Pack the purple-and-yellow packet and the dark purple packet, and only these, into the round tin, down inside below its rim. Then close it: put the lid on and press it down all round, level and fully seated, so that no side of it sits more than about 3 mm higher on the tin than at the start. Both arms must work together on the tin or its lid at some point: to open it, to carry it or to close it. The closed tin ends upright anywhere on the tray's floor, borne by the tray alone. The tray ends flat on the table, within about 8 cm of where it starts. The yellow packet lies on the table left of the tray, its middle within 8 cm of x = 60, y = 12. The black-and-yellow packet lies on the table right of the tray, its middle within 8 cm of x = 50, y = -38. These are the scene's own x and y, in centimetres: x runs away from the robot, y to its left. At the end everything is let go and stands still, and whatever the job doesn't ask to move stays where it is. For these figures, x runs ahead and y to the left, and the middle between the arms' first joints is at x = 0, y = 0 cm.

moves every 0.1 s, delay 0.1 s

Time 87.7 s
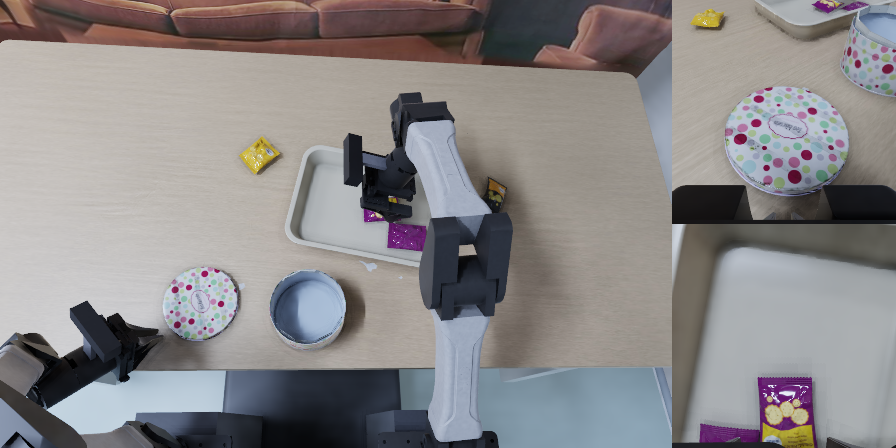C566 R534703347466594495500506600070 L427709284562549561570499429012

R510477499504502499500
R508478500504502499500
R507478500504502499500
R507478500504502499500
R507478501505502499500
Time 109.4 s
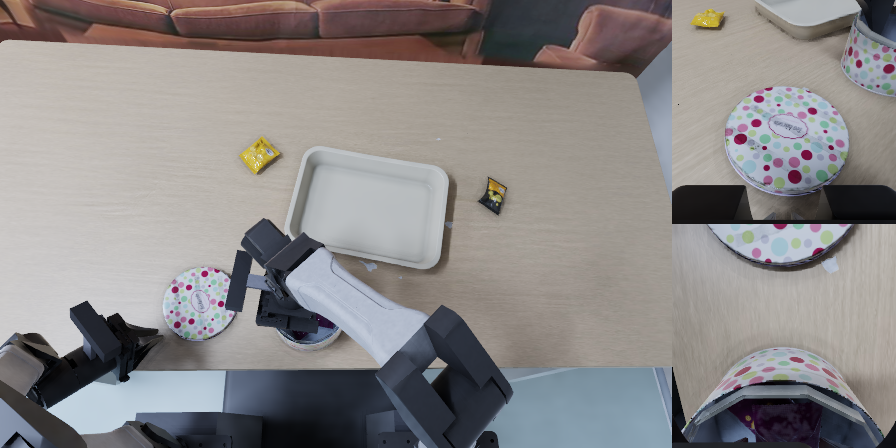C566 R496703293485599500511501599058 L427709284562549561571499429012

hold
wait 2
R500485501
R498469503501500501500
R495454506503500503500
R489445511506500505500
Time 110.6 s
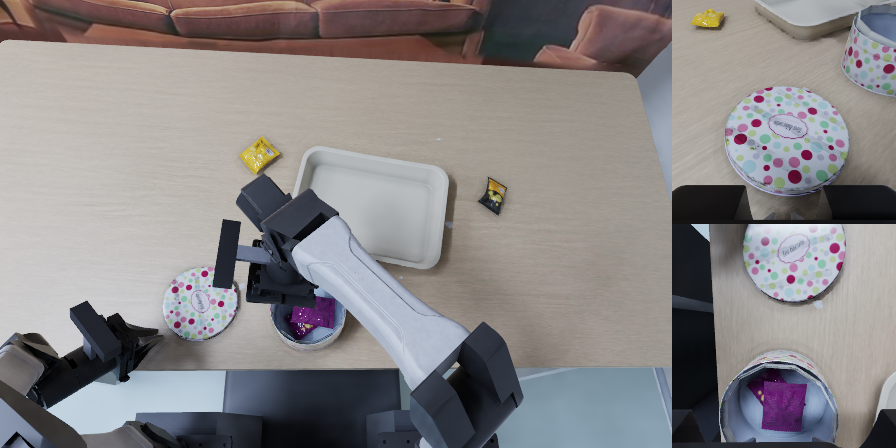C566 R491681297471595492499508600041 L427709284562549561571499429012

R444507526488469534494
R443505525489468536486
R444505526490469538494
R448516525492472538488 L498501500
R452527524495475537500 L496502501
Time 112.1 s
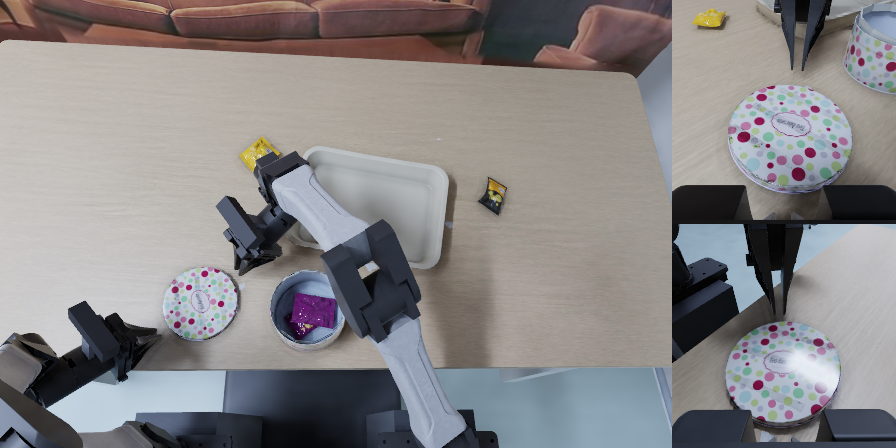C566 R461704311431549447439501580012 L426709284562549561570499429012

R502515501
R502513500
R501506500
hold
hold
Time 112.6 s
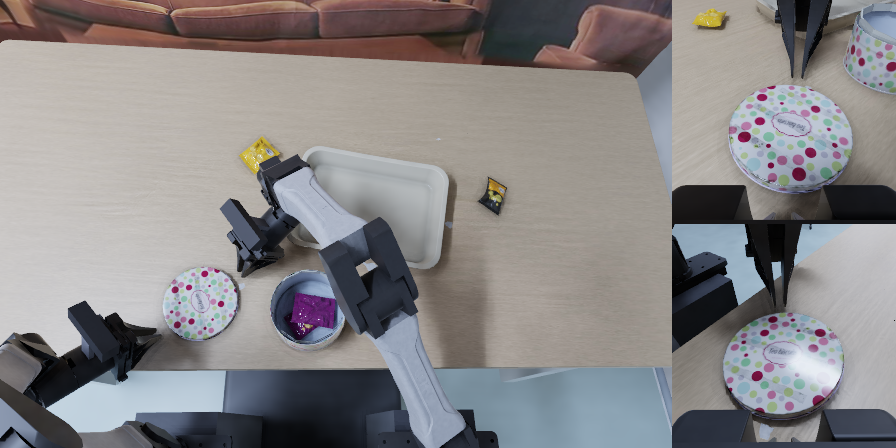C566 R461708312431548446439502579012 L426709284562549561570499429012

hold
R497500498 L503500502500502500500
R494500496 L506501504500503500500
R492500493499499499500 L507501506500504500500
R490498491 L509501507500504499500
R490499491500498497500 L508502507499504500500
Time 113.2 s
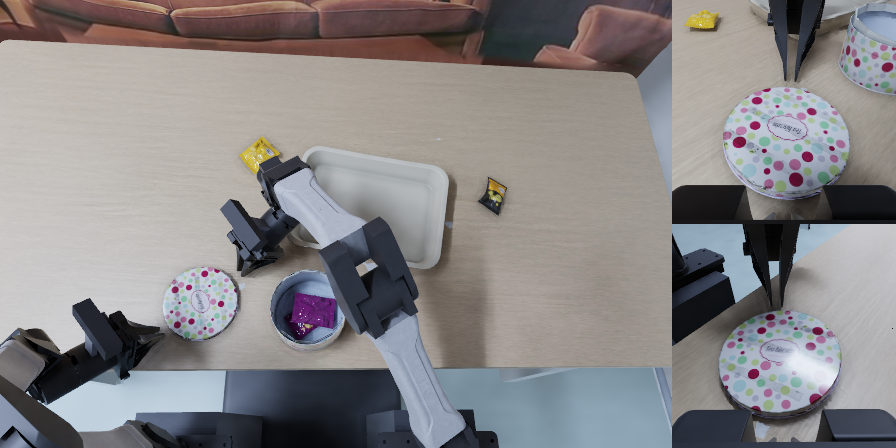C566 R461709312430549447440500580012 L428709285564549559568499427012

R489501490501497496500 L507503507498504501500
R489503491502497496500 L506504506497503502500
R490504494504497495500 L505505505497503502500
R491502494502498496500 L505502503
R492499492500498498500 L506501501499501499500
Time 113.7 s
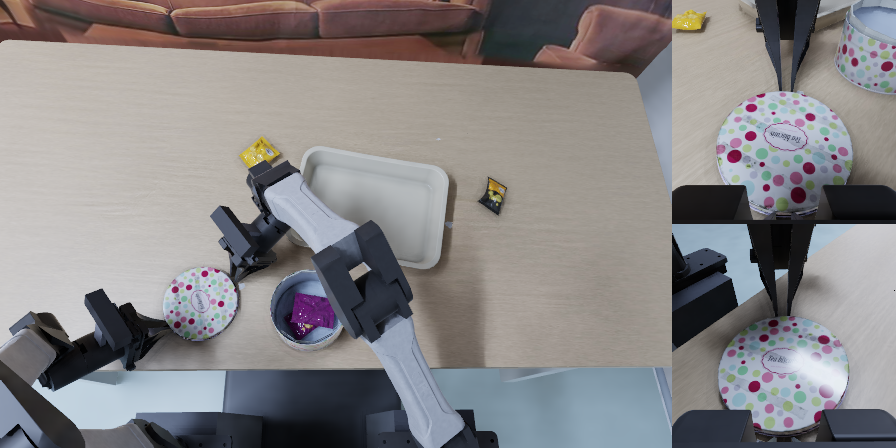C566 R458710309433550445437501578012 L430710288566551555564500423012

R491497492 L507499500500501498500
R488495489498498501500 L508498500501501497500
R489495490 L508498500501501497500
R489495490 L507498501
R489495490 L506498501
R489495490 L506498501
R488488491 L506492502
R488480492500498501500 L505486503
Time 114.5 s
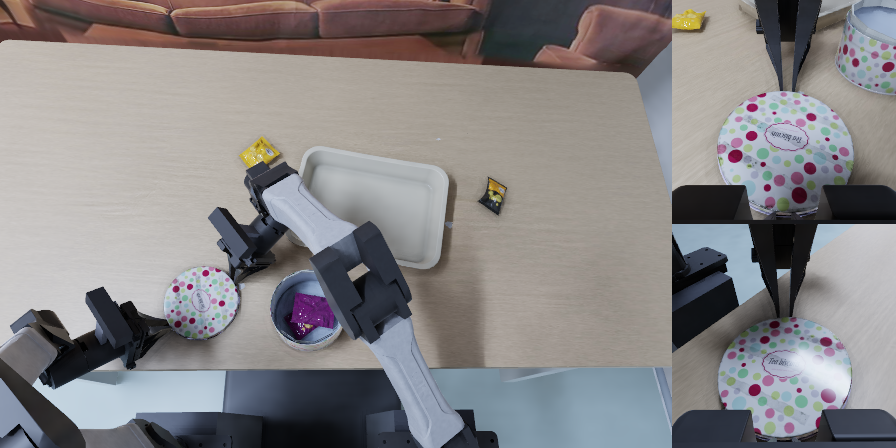C566 R458710309433550445437502578012 L430710288566551555564499423012

R487471492 L505477502
R488464491500498502500 L504469503503501499500
R487453491500498503500 L503461504504500499500
R485444493501498504500 L502457505504500500500
R484441493502498505500 L501454505505500500500
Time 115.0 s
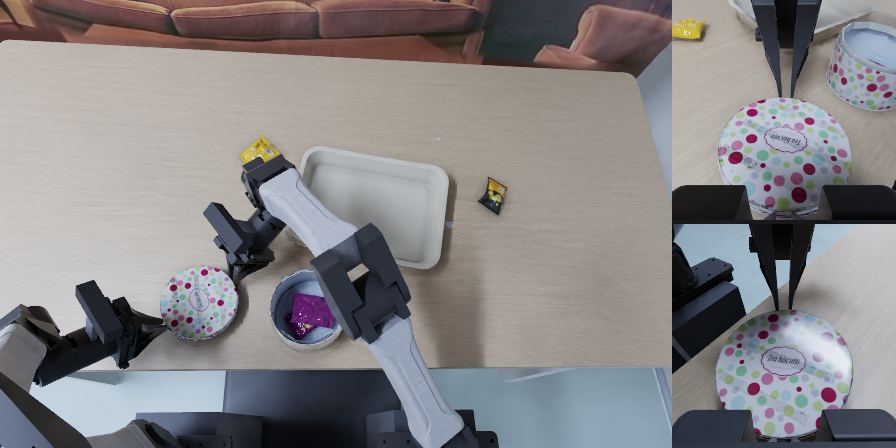C566 R458704308436551443437507578012 L431701287568551553564494423012

R484442493502498506500 L500453505505500500500
R485445493504498508500 L501457506505500500500
R486446494506497511500 L501460507506500501500
R492452496505500509500 L505469510506502501500
R497452501504503507500 L509477513506503501500
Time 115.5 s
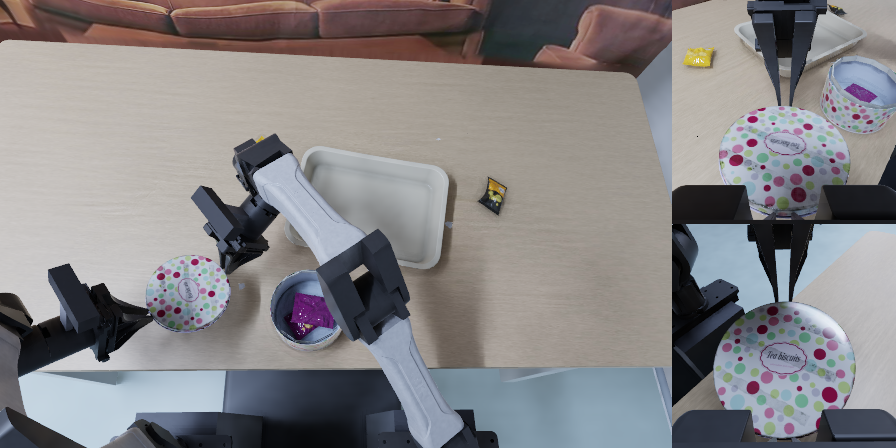C566 R457692308436551443437507577012 L430686288568551553563496423012

R504456503504505506500 L516485515505505500500
R510459504503507506500 L520489515504505498500
R516462501502508506500 L525490515503506497500
R519467499502508506500 L528490516502507496500
R524471498501509506500 L533491517501508495500
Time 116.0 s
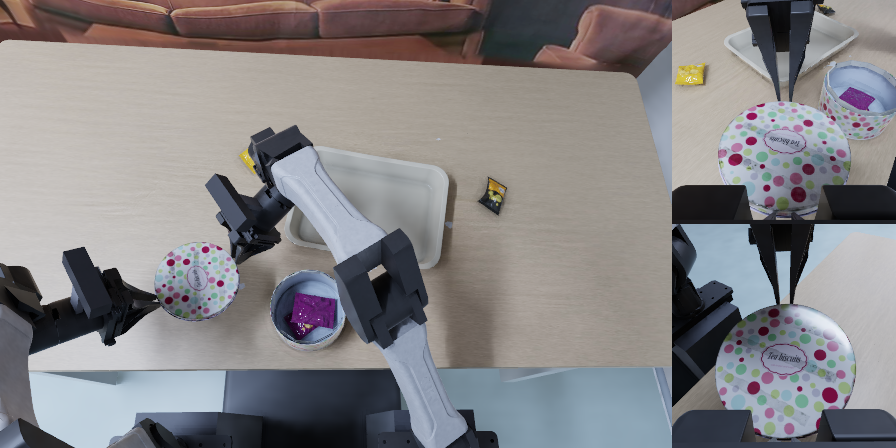C566 R464688312431553450443505582012 L434683293570553548556500417012

R527472499501510505500 L536493519500509494500
R530472499501511505500 L540493519499510494500
R532472501501512505500 L543493520498511494500
R534473501501512505500 L545494519497512494500
R533475501502512506500 L545494519497512494500
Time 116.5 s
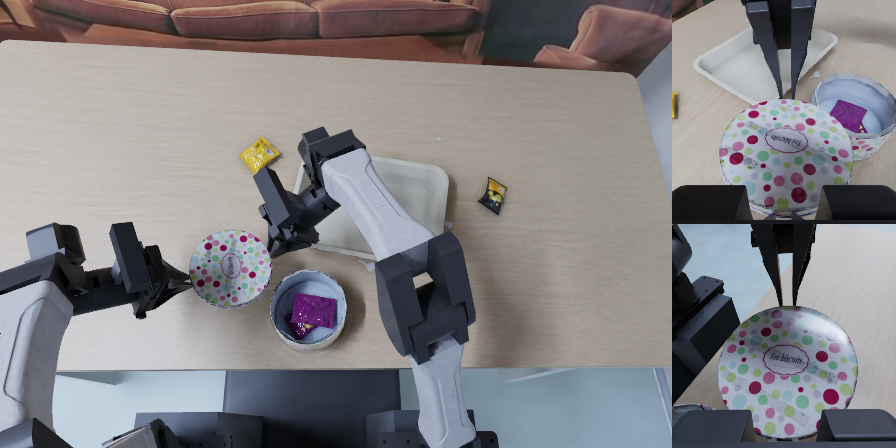C566 R480686314424553461457505590012 L447683302577553536541502409012

R532476501502512506500 L545495518497512494500
R531476501502512506500 L544495517498513495500
R517476500503508506500 L532495510498509495500
R514477500503507505500 L529495510499508496500
R513478499503506505500 L527495510499507496500
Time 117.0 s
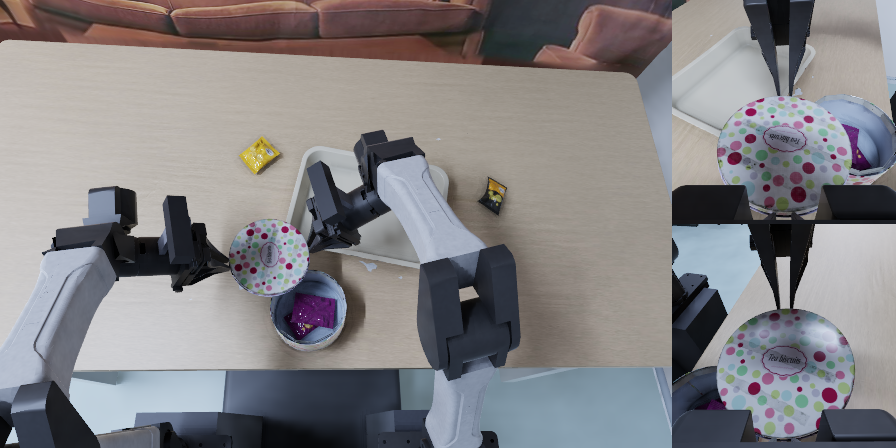C566 R495686317419553474473506596012 L461684308582553522526500403012

R515479500503507505500 L529494512500508496500
R511480500504506505500 L525494508499507496500
R507480500504504504500 L521495506500506496500
R506480499503504504500 L519495506500505496500
R505480499503503504500 L518495505500505497500
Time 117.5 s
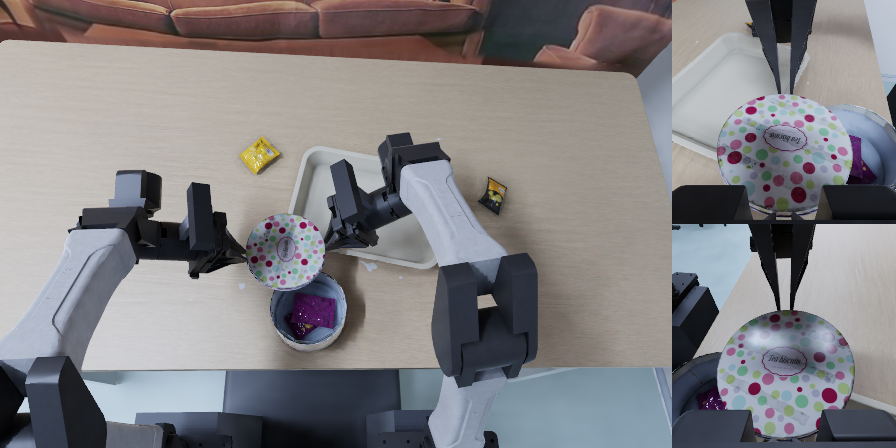C566 R502685318417553481481505598012 L468684312583553515519499402012

R505481498503503504500 L517495505500505497500
R504481497504503504500 L516495504500504497500
R504481497504503503500 L516495503500504497500
R504481498504503503500 L516496503500504497500
R502481499504502503500 L514496503500504497500
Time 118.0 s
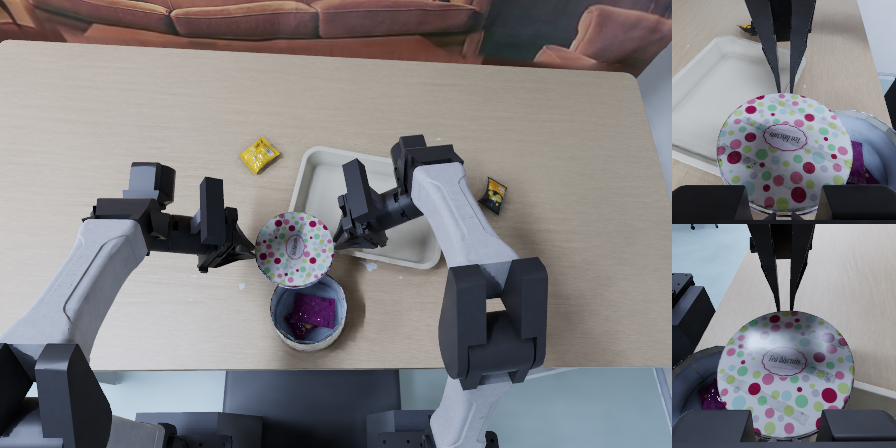C566 R506685318417553484485506599012 L471684314584554512514499401012

R500482498504501503500 L511496502500503497500
R498483498504501503500 L509495501500502496500
R497483497504500503500 L509495500500502496500
R497483497504500503500 L509495500500502496500
R497483498504500503500 L509495500500502496500
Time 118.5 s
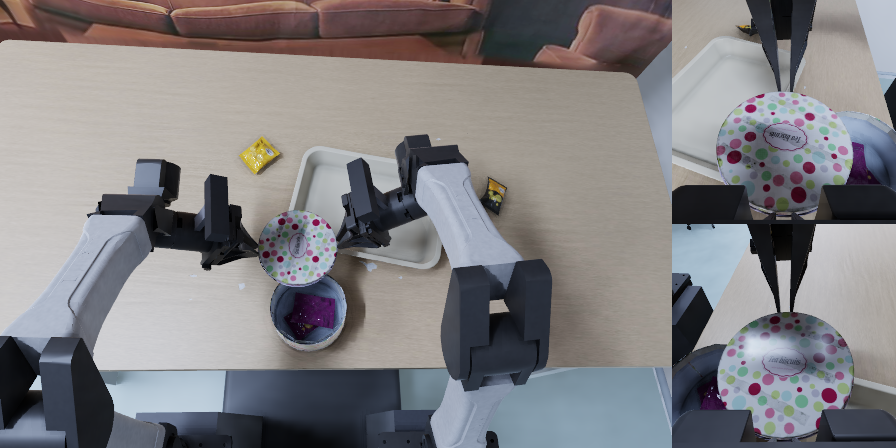C566 R507685319416553485486506599012 L472684315584554511513499401012

R497485498503500503500 L508495499500502497500
R496490498501500503500 L508495499500502497500
R496495498 L507495499500501497500
R496498498 L506496498500501497500
R495498498 L505496498500501497500
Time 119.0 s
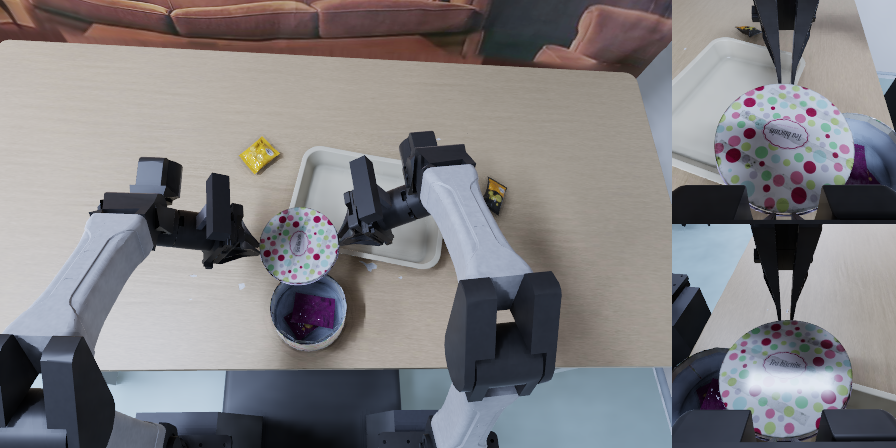C566 R508681319416553488487501599012 L473684315584554510513499401012

R495498499 L505496498500501497500
R495498499 L505497498500501497500
R496498499 L505497498500501497500
R496498499 L505497498501502497500
R496499499 L505497498501502497500
R495499500 L505497498501502497500
R495499499 L505497498500502497500
R495499499 L505497498500502497500
R496499498 L505497498500502497500
R496499498 L505496498501502497500
R495499499 L505496498501502497500
R497501489501499502500 L506497485500500497500
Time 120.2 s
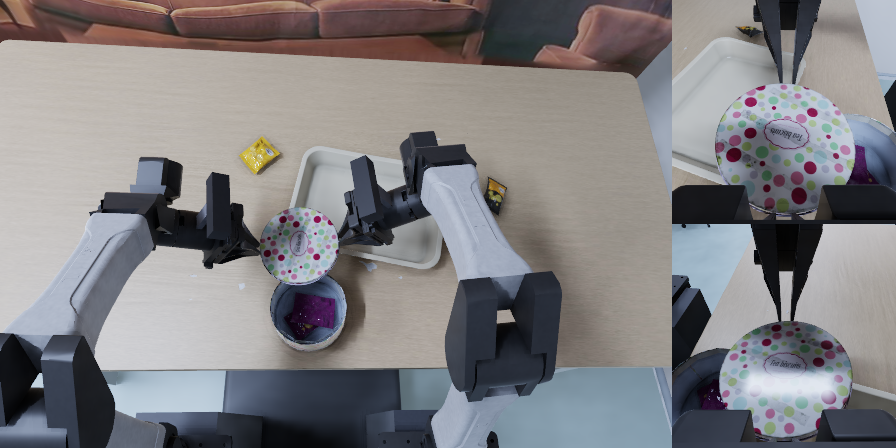C566 R508681319416553488487502599012 L473684315584553510513498401012

R499503479501498502500 L508498472
R500504470501497502500 L510498459499499497500
R500503468502496502500 L509495456
R500504469503496502500 L509495457501498498500
R500505470503497502500 L509498459
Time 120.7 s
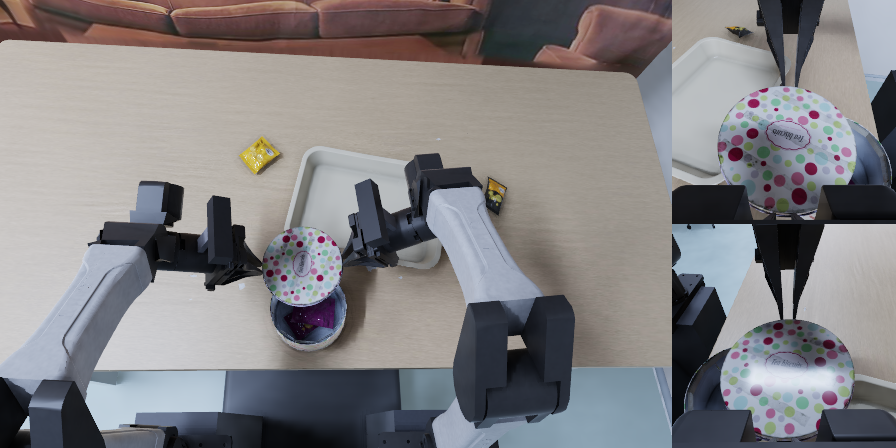C566 R510683308416553487486503599012 L475684305584553512515498401012

R498503480502497503500 L506499469
R497502482502497503500 L505501472498499499500
R496502484502497504500 L505503474
R496501482502498504500 L505505473
R495498489502498504500 L503504480499499499500
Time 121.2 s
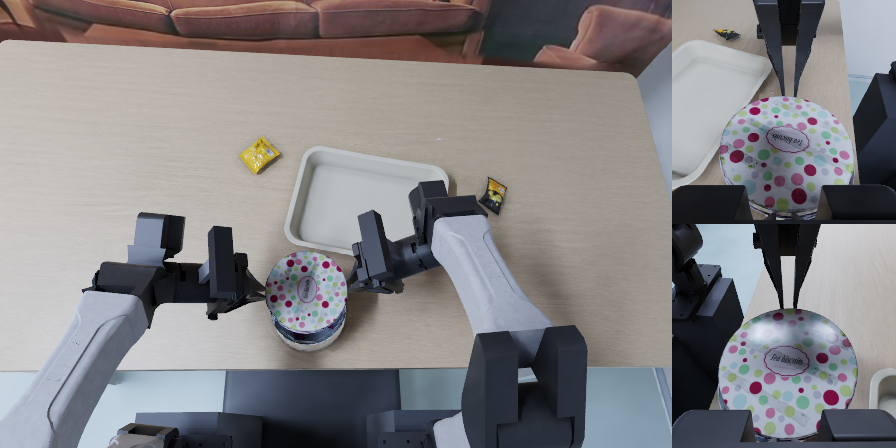C566 R512686298417554485484503599012 L477683295584552513516499401012

R494499494502499505500 L501508485500499499500
R493501498502499505500 L500511488500500500500
R493501498501499505500 L500511489
R493501499501499505500 L500511491
R493501500500499505500 L499513491
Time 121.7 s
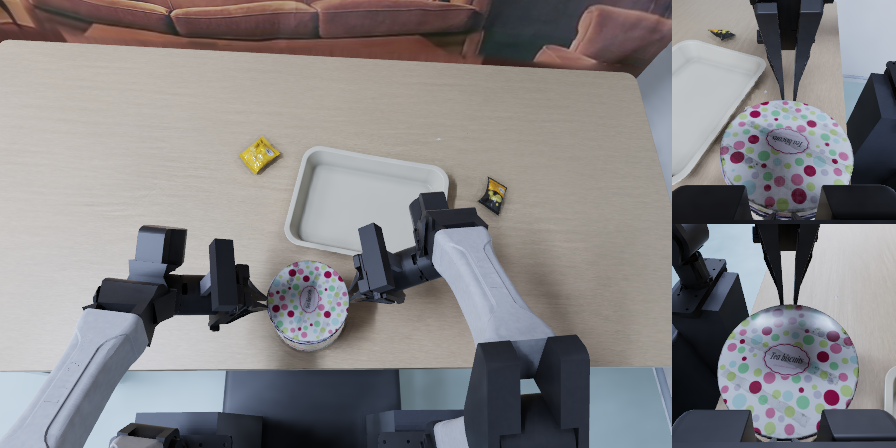C566 R512688295418555485483503599012 L478685292585551514516499401012

R493503500499500504500 L499514491498500501500
R493504500499500504500 L498515491
R493503500499500504500 L498513492
R493501499498500504500 L498512491
R493500500498500504500 L498511492
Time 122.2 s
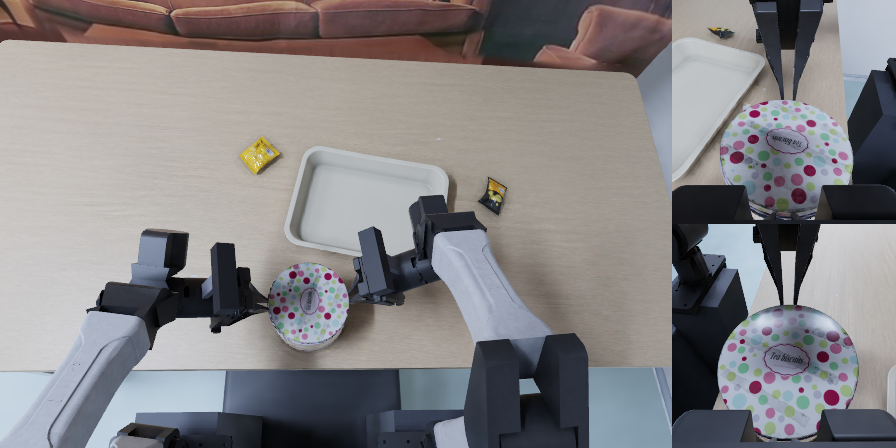C566 R513690295418555485483502599012 L478687291585551514516500401012

R493499501499500504500 L498510492
R493500501499500504500 L498510492
R493500501498500504500 L498510492
R493499500498500504500 L498510492
R493499501499500504500 L498510492
R493499501498500504500 L498510492
R493499500498500504500 L498510492
R493499500498500504500 L498510492
R493499501498500504500 L498510492
R493499501499500504500 L498510492
R493499501498499504500 L498510492
R493499503499499504500 L498514493
R492500505500498504500 L497518494498498501500
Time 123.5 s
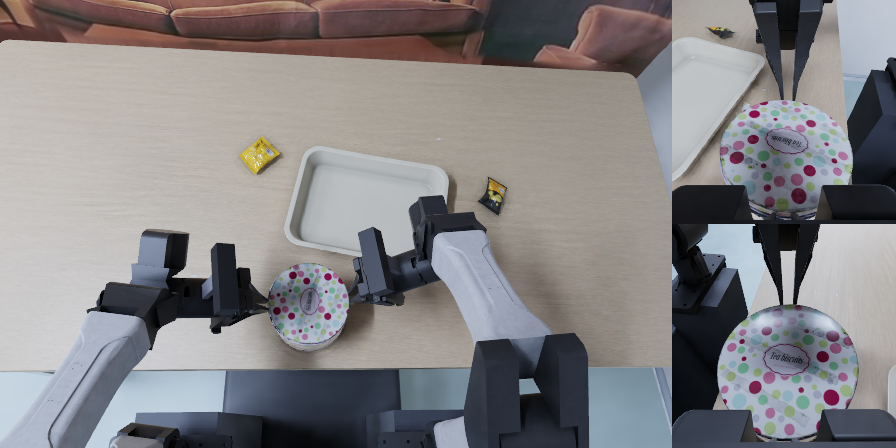C566 R513690295418555485483502599012 L478687291585551514516500401012

R491500507500497505500 L496521493497498501500
R490501508500497505500 L496522492496497501500
R490502508500497505500 L496521492496497501500
R490503506500498505500 L496520492496498501500
R490505504499498505500 L496519492497499501500
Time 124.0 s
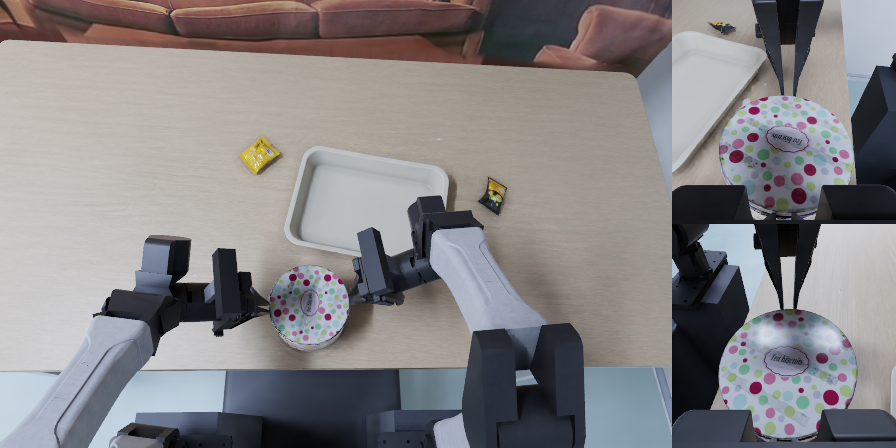C566 R513692295418555483482503598012 L478691291585551515518500402012

R490507501498498505500 L496518492497499501500
R491508501498499504500 L496517492497499501500
R491509500498499504500 L496517492497499501500
R491507498498499504500 L496515492497499501500
R491506498497499504500 L496512492497499501500
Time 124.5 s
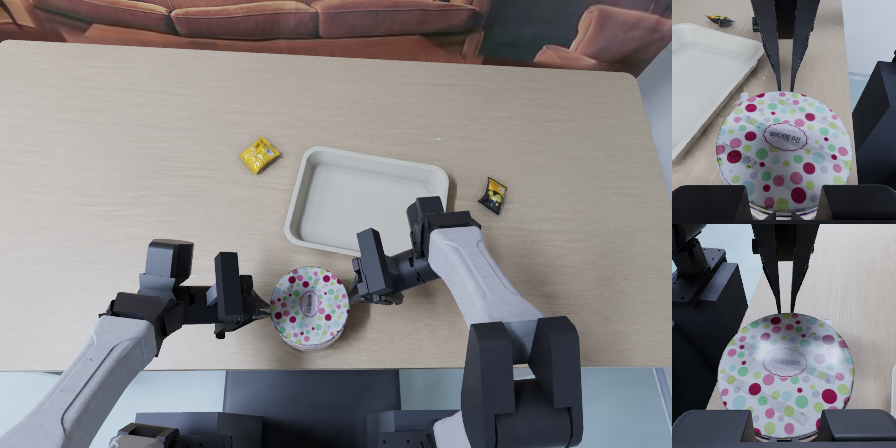C566 R513694296418555484482502598012 L478694291585551515518499402012

R494505499497499504500 L493513492497498501500
R497505500497500503500 L490513493497498501500
R500506502498500503500 L487514492497498501500
R503507504498501501500 L485514493497498502500
R507509506 L484515493497497503500
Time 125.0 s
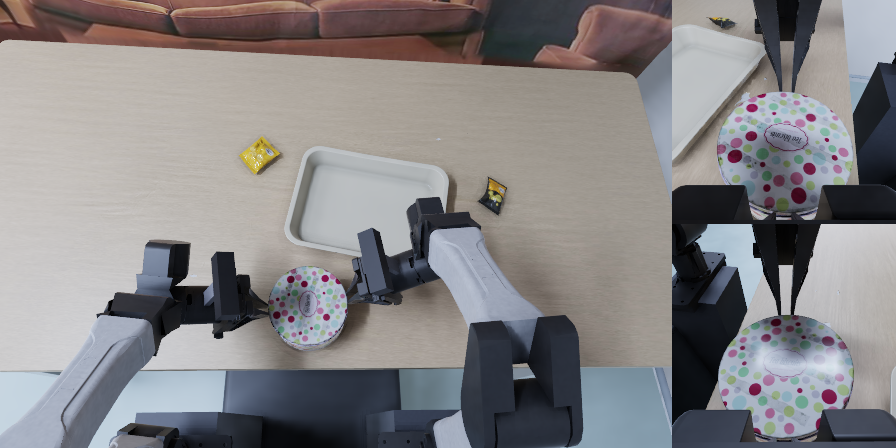C566 R512693296417553484482502598012 L477694291585550515518498402012

R511510506498502498500 L482515495497496504500
R513506507499503498500 L481511496499496503500
R514501508500503499500 L481507497500496501500
R516499508500504499500 L480504500502495501500
R518497511502504499500 L479502503504495501500
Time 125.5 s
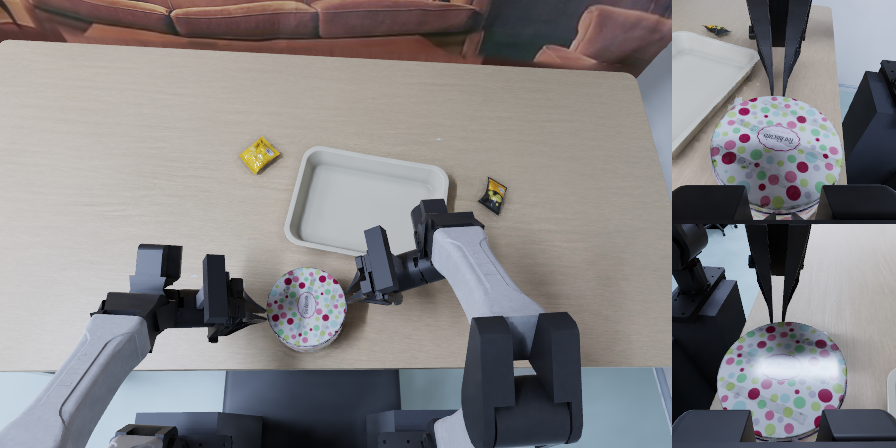C566 R511692296413547485484503599012 L476693289589545512516495401012

R516500511503502497500 L481505503503495504500
R514503511503501495500 L483507504503495506500
R513506509503500493500 L484509504502495507500
R514507508502500493500 L483510504502495508500
R514508508502500492500 L483510504501495508500
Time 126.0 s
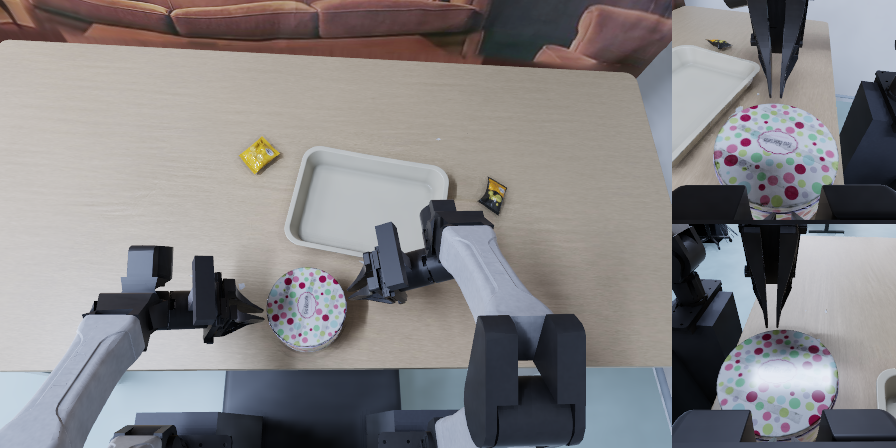C566 R512689297411543487487502599012 L475691288591540513516496401012

R514508508502500492500 L482511504501494508500
R513509506501500492500 L485510504501495508500
R511510503500499493500 L488510502501496508500
R508510500500499494500 L491509501500498507500
R505508499499499496500 L494507499500498505500
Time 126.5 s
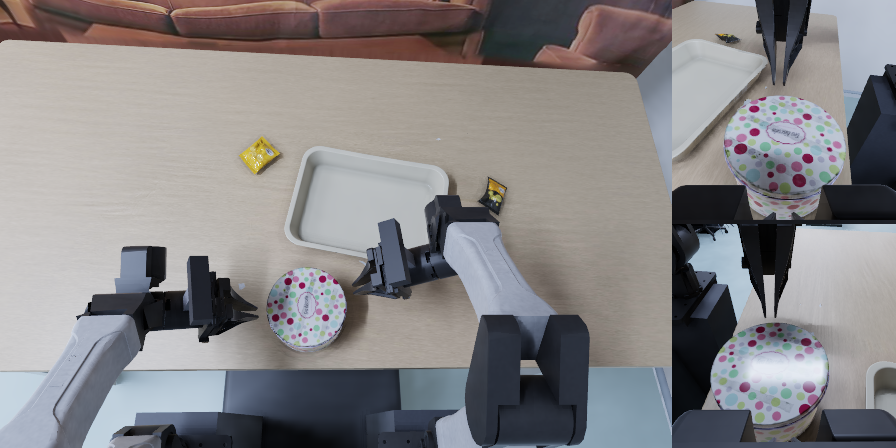C566 R515690299412547489487500599012 L472692290589543517519498402012

R503505499 L496506499499499503500
R501503499 L498504498
L500503498
L501502498
L501501498
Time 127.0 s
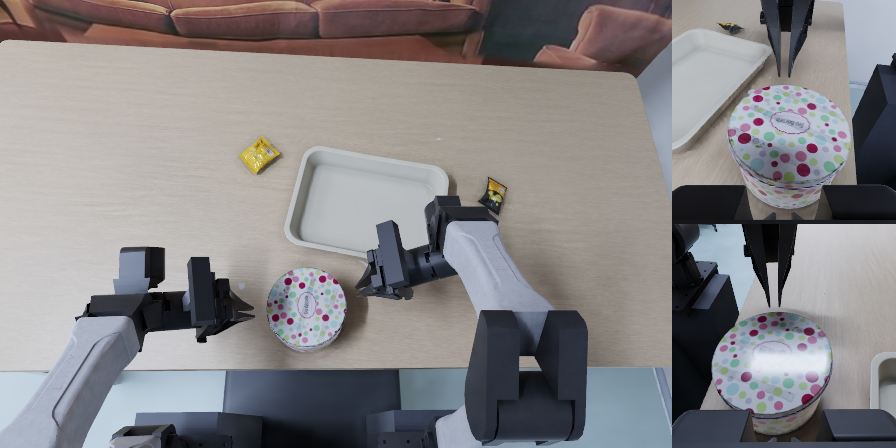C566 R516692299414550488487501599012 L471694290587546518520499402012

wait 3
R499502497500502500500 L501488505499505502509
R500505494500504500500 L502475510498510505509
R500508490499506500500 L508469521498501513516
R501508487498508499500 L514469527499491519510
R501508487498510499500 L519482513487474524516
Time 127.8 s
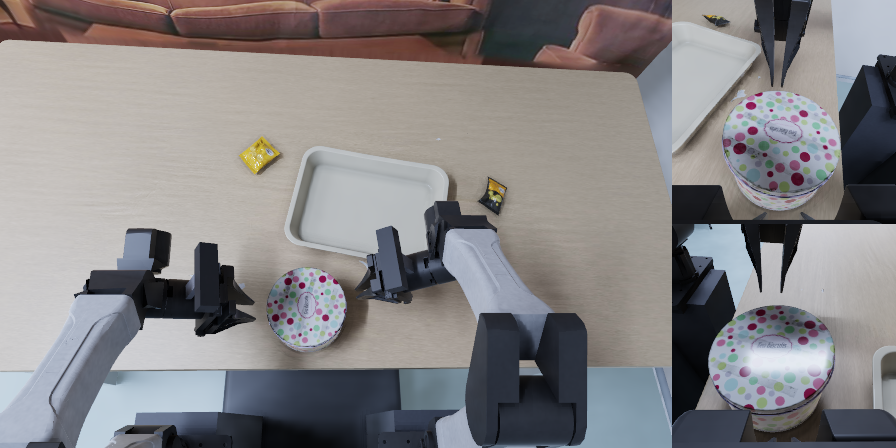C566 R516695298414550491489500599012 L473689290584553510515494401030

R501509485497511499500 L518489506478460526509
R501510483495511499500 L517496504473450528516
R501509484495511498500 L515499507473445529509
R502508487495510498500 L516500509474443530515
R502507488495509498500 L517501508476443531508
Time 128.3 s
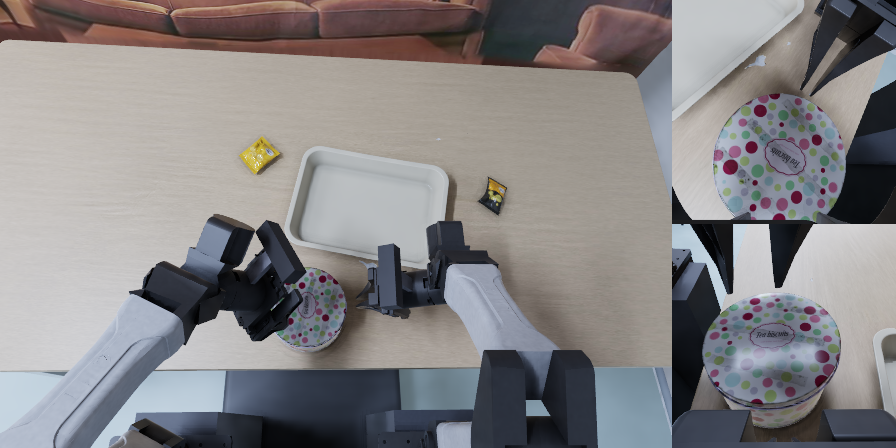C566 R516699295414551502501498600012 L483687288553584515554480418054

R501505490495506499500 L521499510480444530515
R500503491496504499500 L525496512484445529509
R500501494498502499500 L523501513491455522510
R500500495 L521508513496465516500
R500500495 L512513508499477509500
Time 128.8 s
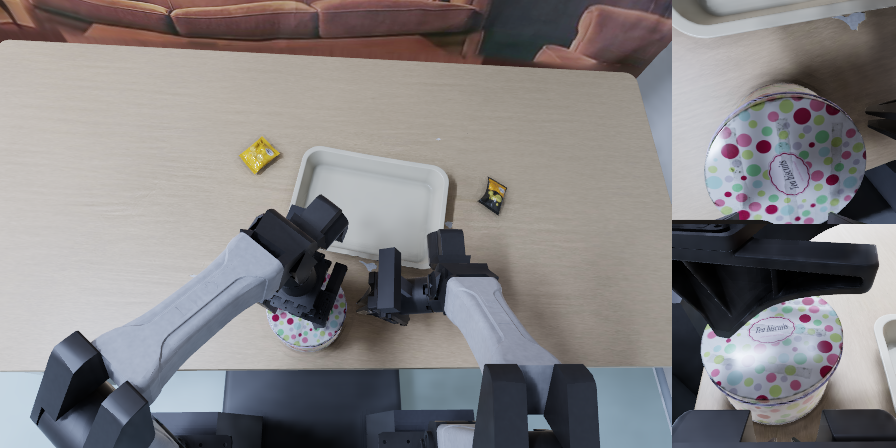C566 R517701294415552505507502600012 L490689287507600503595494468072

R500500495 L507517504500487505500
R500500496 L504516502500493503500
R500500498 L501519501500496504500
L499522500499498505500
L497525499498498507500
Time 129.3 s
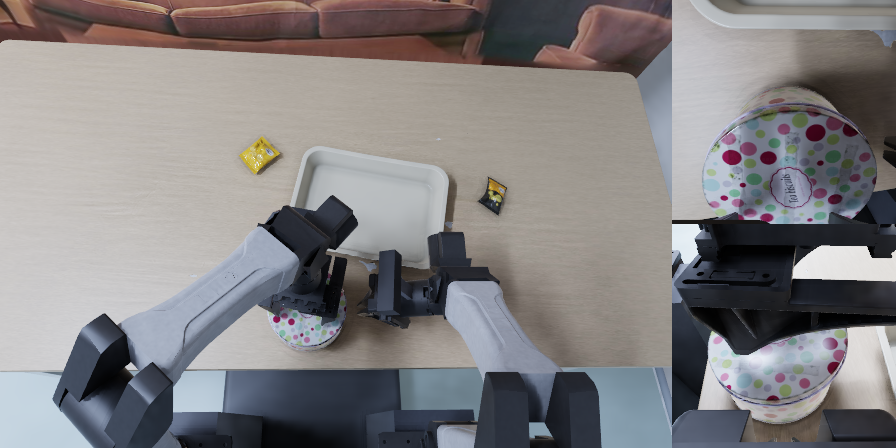C566 R517701293415553506508502600012 L491691287501600502598499481073

L497525499498498506500
L497524499498498506500
L497524499498498507500
L497524499498498507500
L502502502500498503500
L506479505503498500500
L508481517502498500500
L512485531503498499500
L514496542
L509504544
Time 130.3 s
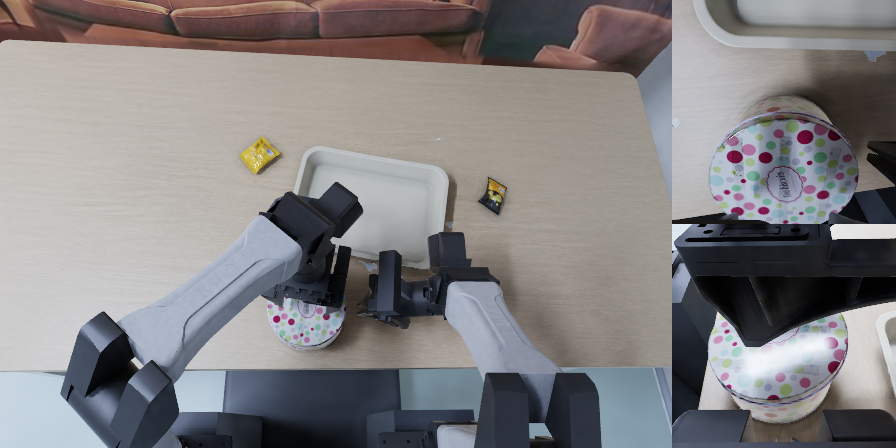C566 R517701293415553506508502600012 L494686292501600503599499483073

L505514531500501501500
L502520516499502501500
L501519506
L501520504
L499521501498501502500
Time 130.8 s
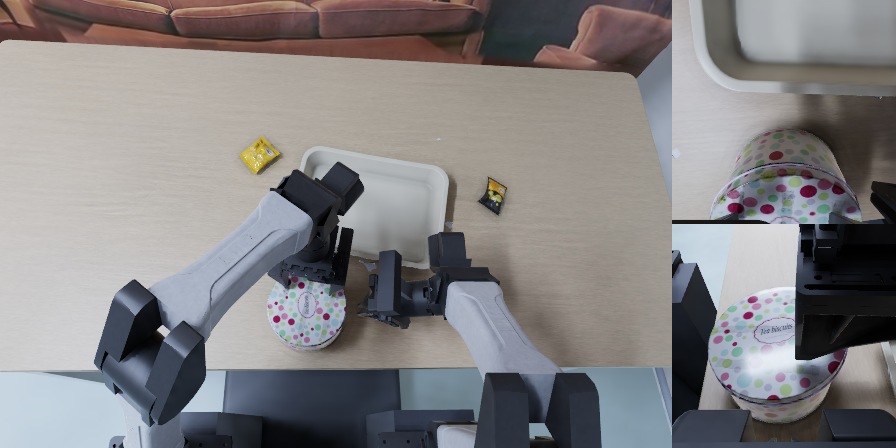C566 R517701293415553506508502600012 L494690300500600502599500483073

L497523500497500504500
L496523499497500505500
L495527499496500506500
L495527499496500506500
L495527499496500506500
L495527499496500506500
L495527499496500506500
L499501502499500502500
L503475506503500499500
L494477503509512492493
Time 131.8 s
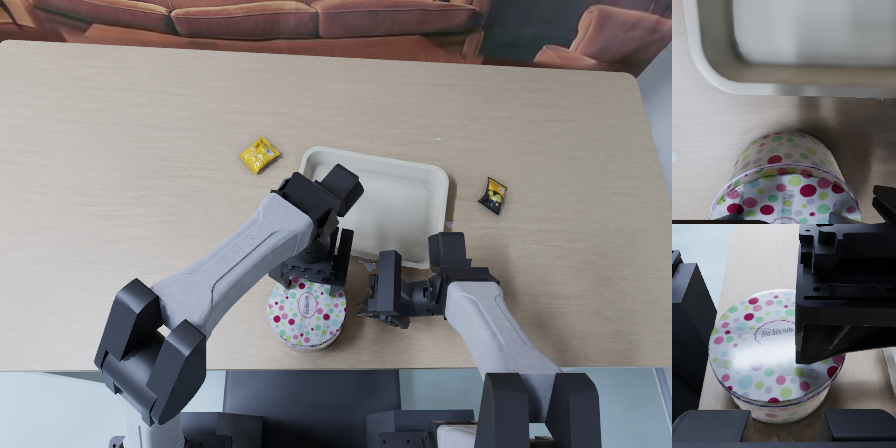C566 R517701293415553506508502600012 L494691299500600502599500483073

L488483503516523484493
L477488495521535478486
L472489489522543476494
L474490487524548474485
L476492486525552474495
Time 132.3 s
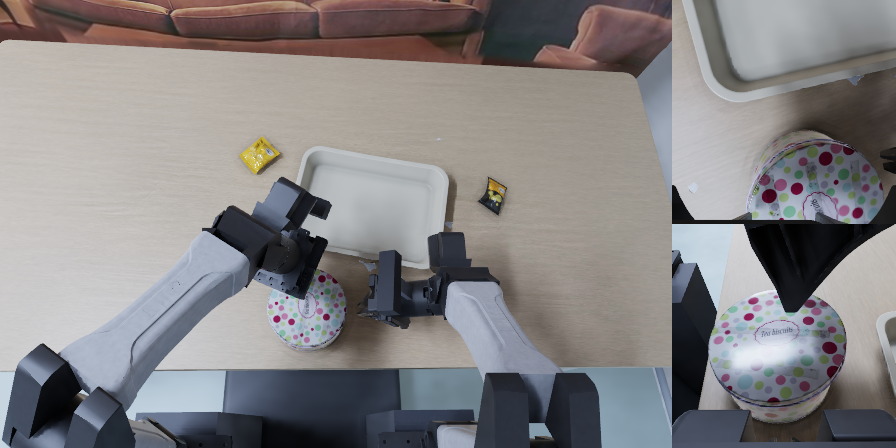C566 R517701293415553506508502600012 L485688299526594523588487454051

L480493485526554473485
L484492486528556472494
L489494487529557469485
L493495489532558467495
L501509493527545473487
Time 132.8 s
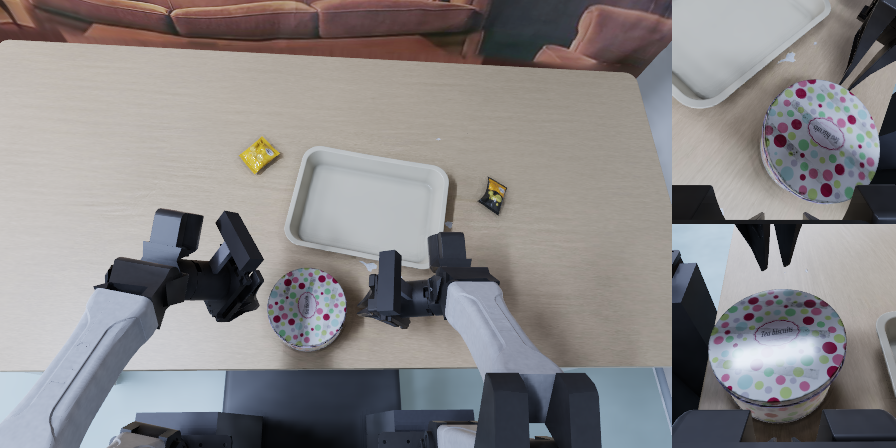C566 R517701293415553506508502600012 L470689294567572518543482412026

L507524502525532479500
L509532503518519486491
L508533505513511491500
L507519504508506494500
L505508501503503496500
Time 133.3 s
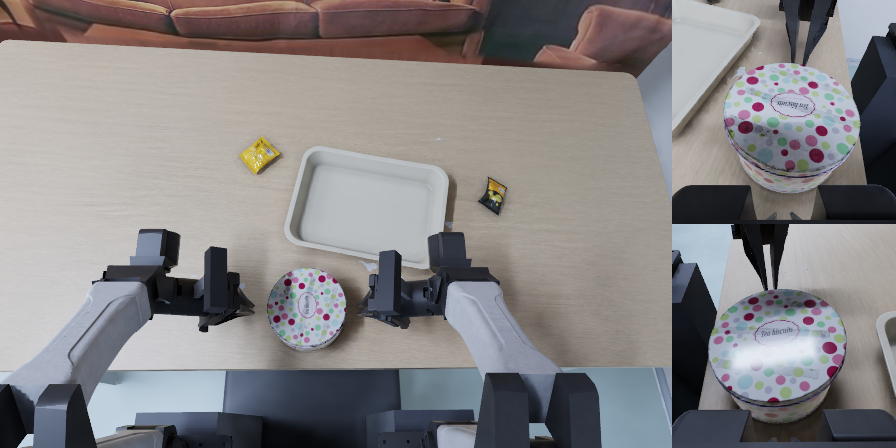C566 R517701293415553506508502600012 L470701293583555507511496401010

L504499502502502497500
L503498504502501497500
L503498503501501497500
L503498503
L502499503
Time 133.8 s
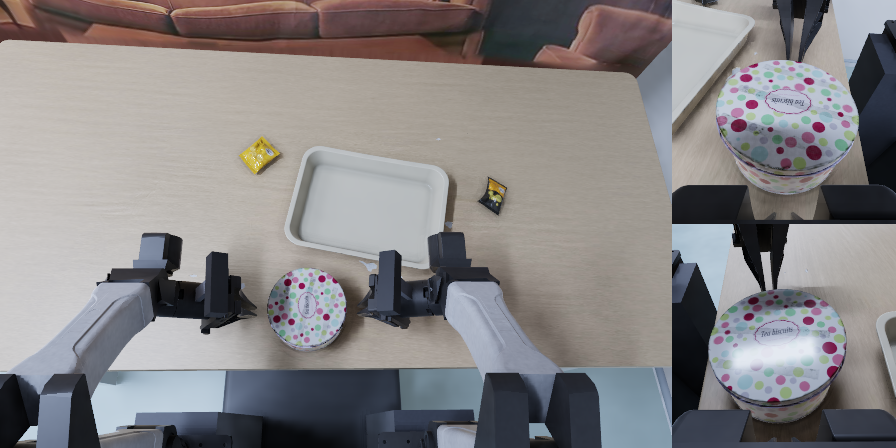C566 R517701293415553506508502600012 L471702292584554506509498400011

L501499504
L500498504
L500498503
L500498503
L500498503
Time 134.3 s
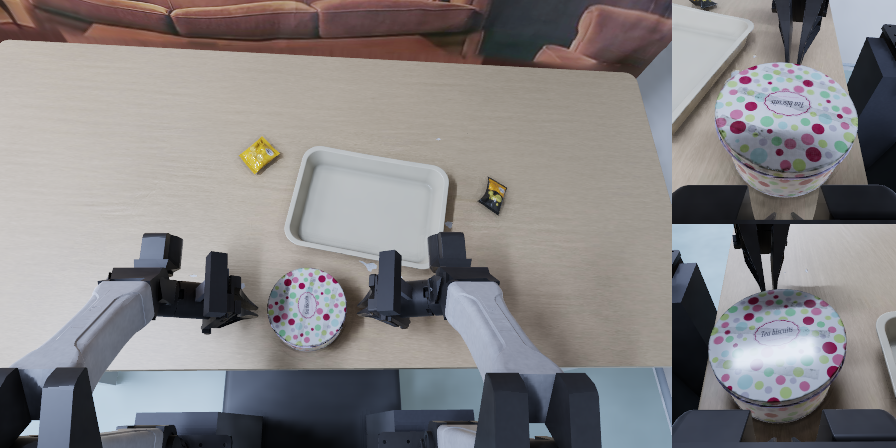C566 R517701293415553506508502600012 L471702292585552506509497400011

L499498503
L499498503
L500498503
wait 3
R496500501 L504500501
R492500501 L508500501500501501500
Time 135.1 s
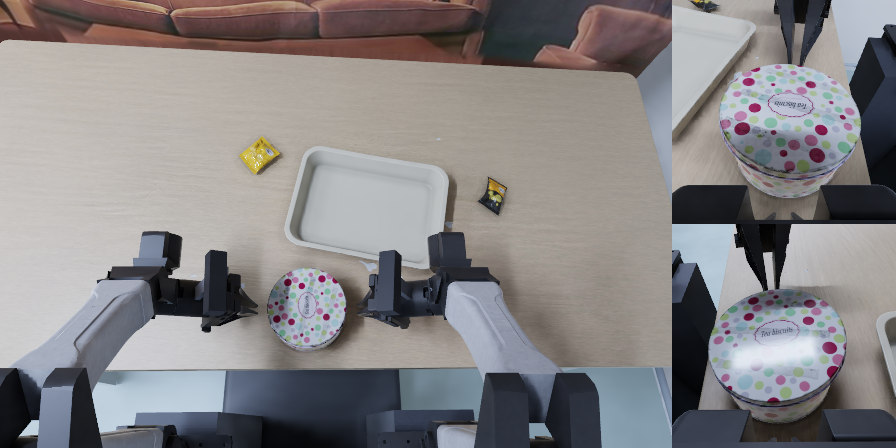C566 R517701293415553506508501600012 L471702293585552507509499400011

R489500500499499500500 L510500501
R488501497496499499500 L512501499
R490501497496499499500 L510501498498501502500
R492502498496500499500 L508502496497500502500
R493502500497500499500 L507502497497500502500
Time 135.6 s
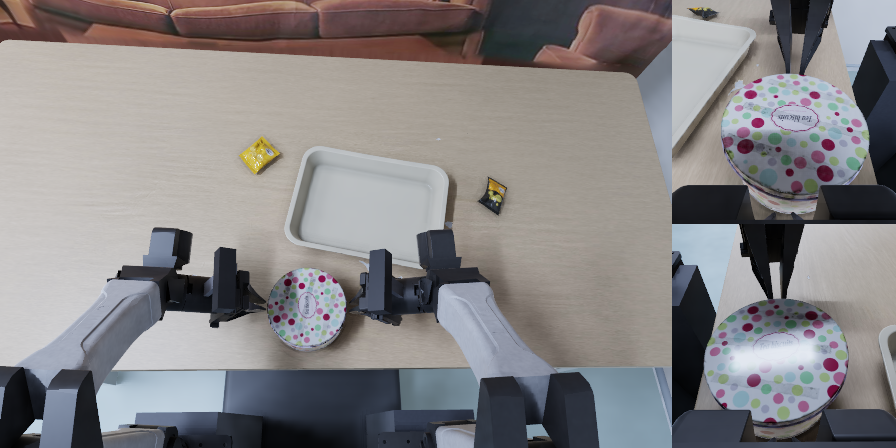C566 R513700294415552505506499600012 L475701295586551506507500400011

R493502500497500498500 L506502498498500503500
R492499498497499501500 L507499496498501500500
R491496497497498504500 L508496495499502497500
R491495497498498504500 L508496496499502497500
R491495497498498504500 L508496496499502497500
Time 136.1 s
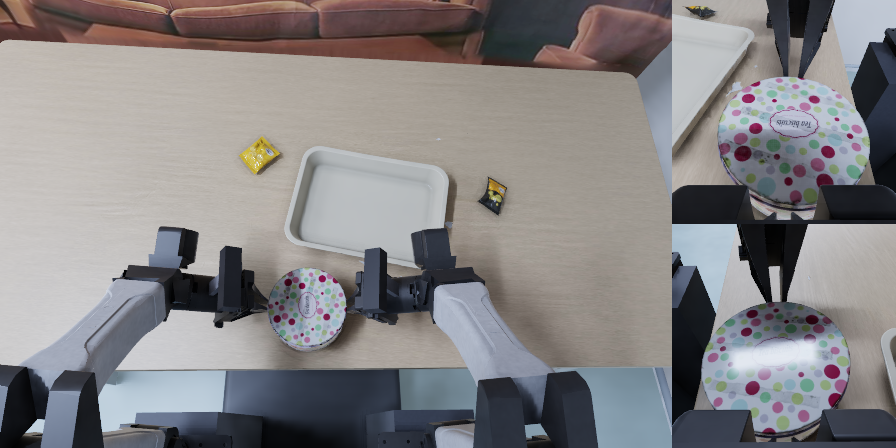C566 R512700294415553505505500600012 L476701295585552505507499400011

R491495497498498504500 L508496496499502497500
R491495497498498504500 L508496496499502497500
R491489498499498504500 L508489496500502497500
R491482498499498504500 L508483497500503497500
R491474498499497504500 L508474496500503497500
R492465500500497504500 L508466497501503496500
R492456503502498505500 L507457498503502496500
R493451503503498504500 L506452498503502496500
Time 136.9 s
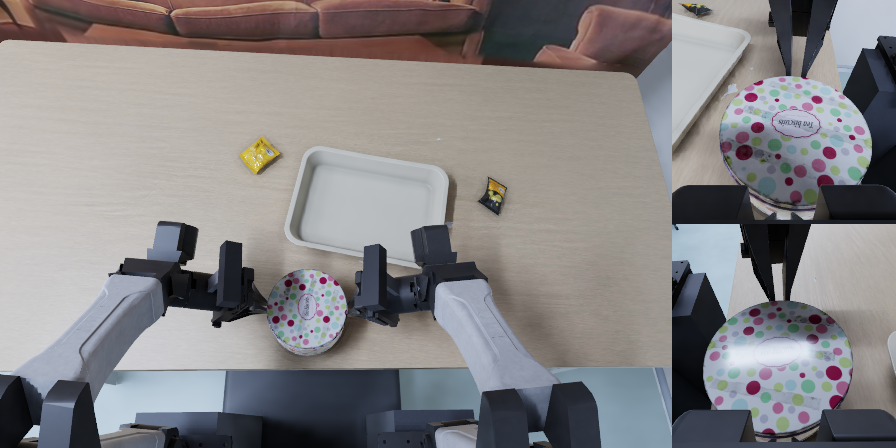C566 R512696292416554501505506600012 L476696293585553502506494400011

R493450507506498504500 L506451502505502496500
R493451511508498504500 L506453507508502497500
R493465510507498504500 L506466505507502496500
R493477506505498505500 L506479501505502496500
R492486501502498505500 L506488496502502496500
